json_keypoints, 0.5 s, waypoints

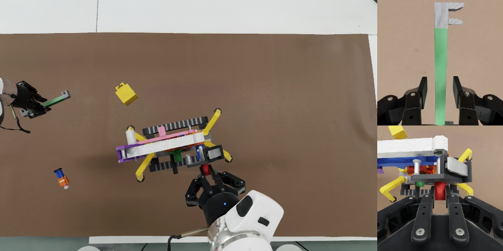R 403 -46 256, 48 17 -86, 21 -97 -7, 20. L 630 551 15, 0 0 -100, 90 43 0, 38. Camera 462 0 748, 11 0 -99, 0 -100 0
{"right": {"points": [345.2, -66.3, 359.7, 398.8, -26.7, 257.9, 407.2, -65.9, 255.0]}, "left": {"points": [630.3, 550.6, 135.5, 656.2, 563.2, 15.5, 603.8, 538.4, 15.5]}}

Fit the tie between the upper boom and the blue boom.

{"right": {"points": [345.6, -67.1, 359.8, 401.0, -36.8, 257.3, 405.2, -56.3, 255.7]}, "left": {"points": [630.1, 551.4, 135.7, 639.4, 555.0, 15.7, 621.2, 546.8, 15.7]}}
